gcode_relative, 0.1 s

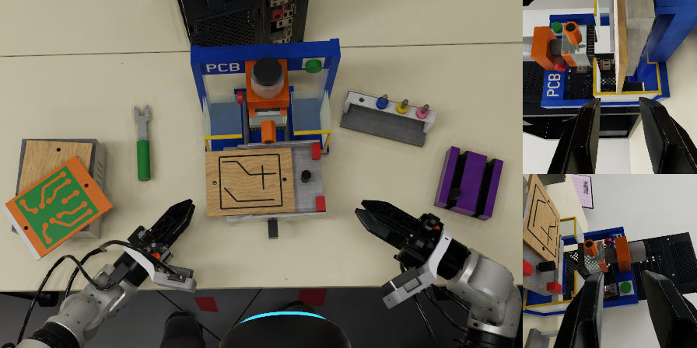R 242 -122 184, 52 86 3, 10 -9 99, 29. L 270 122 74, 76 -65 0, 0 0 -100, 29. Camera 70 13 938, 28 0 -96, 0 -100 0

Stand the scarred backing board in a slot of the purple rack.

T1 G91 G1 X0.0 Y0.0 Z0.0 A0.0 B0.0 C0.0 S30.4
T2 G91 G1 X0.6 Y-2.5 Z-1.5 A0.0 B0.0 C0.0 S30.2
